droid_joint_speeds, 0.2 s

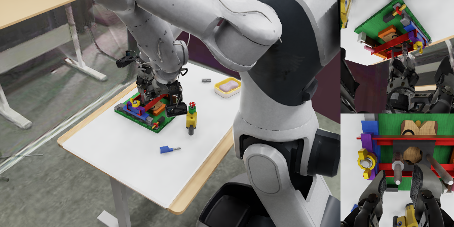R joints 14 -102 -52 -66 86 42 11, 463 30 131, 26 -1 -96, 0 -100 1, 34. L joints -37 -64 63 -130 142 -29 0, 308 124 202, 28 -23 -93, 63 78 -1, 108. Camera -219 846 883, 43 -64 -64, -83 -56 0

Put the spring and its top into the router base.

[0.48, 0.26, 0.15, -0.61, 0.08, 0.07, -0.02, 0.55, 0.00, 0.00, 0.00, 0.00, 0.00, 0.00, 0.00, 0.09]
